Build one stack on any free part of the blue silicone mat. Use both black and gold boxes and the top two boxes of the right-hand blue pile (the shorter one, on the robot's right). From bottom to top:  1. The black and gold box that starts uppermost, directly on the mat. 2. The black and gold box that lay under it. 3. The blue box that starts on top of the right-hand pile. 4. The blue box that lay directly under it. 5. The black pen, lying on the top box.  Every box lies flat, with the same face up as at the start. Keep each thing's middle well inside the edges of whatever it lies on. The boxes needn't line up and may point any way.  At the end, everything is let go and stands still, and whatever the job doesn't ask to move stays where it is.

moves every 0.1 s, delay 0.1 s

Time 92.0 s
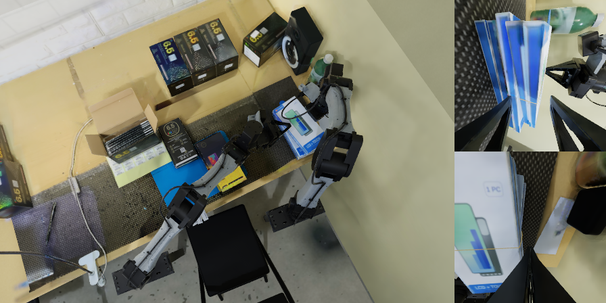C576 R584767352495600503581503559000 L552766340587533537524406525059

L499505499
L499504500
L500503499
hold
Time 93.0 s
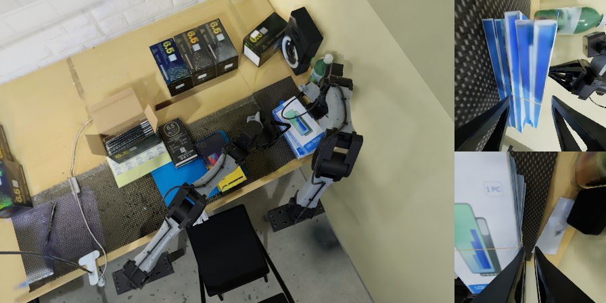C576 R584767352495600503581503559039 L552767340587534536525407527067

R499500500500500500540
R500500500500500500540
R500500500500500500532
R500500500500500500516
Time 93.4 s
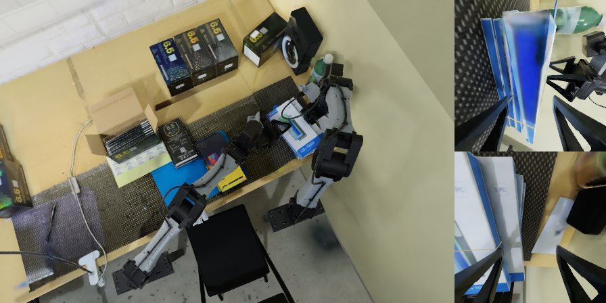C576 R584767352495600503581503559092 L552767340587534536525407527067

R500500500500500500506
hold
hold
hold
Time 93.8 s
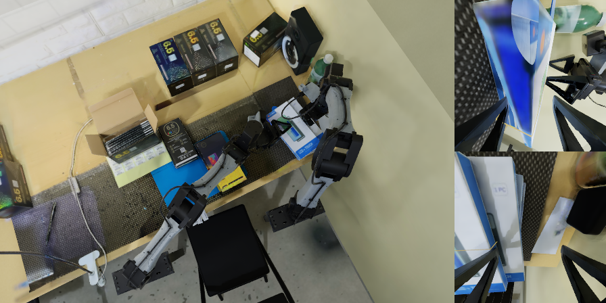C576 R584767352495600503581503559097 L552767340587534536525407526067

hold
hold
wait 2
R500500500500500500495 L500492501501500498495
R500500500500500500495 L500484502502500497495
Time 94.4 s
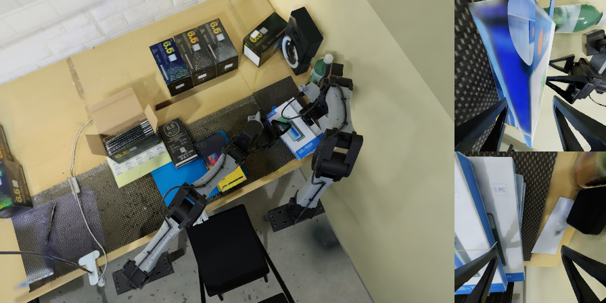C576 R584767352495600503581503559096 L552767340587534536526407526066

R500500500500500500492 L500484502502500497492
R500500500500500500492 L501484501502500498492
R500500500500500500492 L501485501502500498492
R500500500500500500492 L501485501502500498492
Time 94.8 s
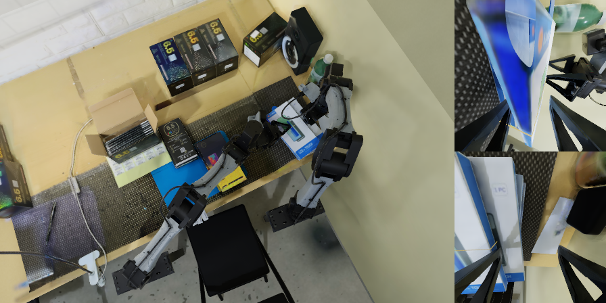C576 R584767352495600503581503559085 L552767340587534535525407526054

R500500500500500500492 L500470501503500497492
R500500500500500500492 L500455501504500495492
R500500500500500500492 L500441500506500494492
R500500500500500500492 L500437500506500494492
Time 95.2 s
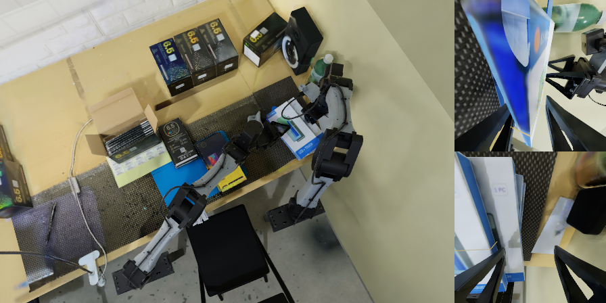C576 R584767352495600503581503559073 L553767340587534535525407526043

R500500500500500500492 L499433500506500494492
R500500500500500500492 L499432500506500494492
R500500500500500500492 L499435500506500494492
R500500500500500500492 L499435500506500494492
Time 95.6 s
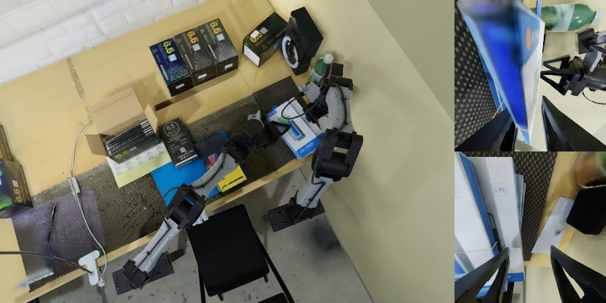C576 R584767352495600503581503559061 L552763340587534535525407526031

R500500500500500500492 L498435500506500494492
R500500500500500500492 L498434500507500494492
R500500500500500500492 L498434500507500493492
R500500500500500500492 L498433500507500493492
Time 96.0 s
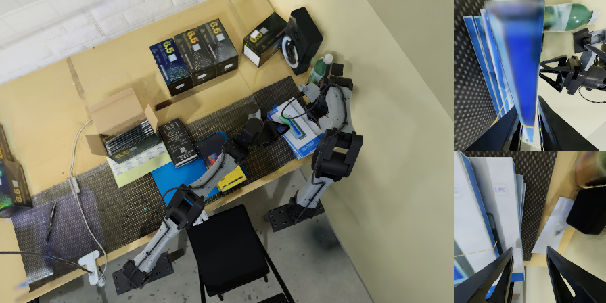C576 R584767352495600503581503559049 L552760339587534535526407526019

R500500500500500500492 L498434500507500493492
R500500500500500500492 L497434500507500494493
R500500500500500500492 L497433501507500493493
R500500500500500500492 L497430501507500493494
